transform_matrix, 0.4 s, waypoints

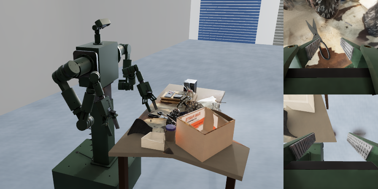R 326 -439 121, 34 -1 -94, 0 -100 1, 85. L 402 62 75, 49 -26 -83, -45 -89 1, 59. Camera 949 -1674 859, -32 88 -34, 94 34 0
right matrix: 0.941 -0.004 0.339 0.326 -0.001 -1.000 -0.011 -0.439 0.339 0.010 -0.941 0.121; gripper: 0.085
left matrix: 0.746 -0.453 0.488 0.402 -0.373 -0.892 -0.257 0.062 0.552 0.010 -0.834 0.075; gripper: 0.059

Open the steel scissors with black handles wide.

left matrix: 0.784 -0.289 0.549 0.426 -0.239 -0.957 -0.161 0.126 0.572 -0.005 -0.820 0.044; gripper: 0.060
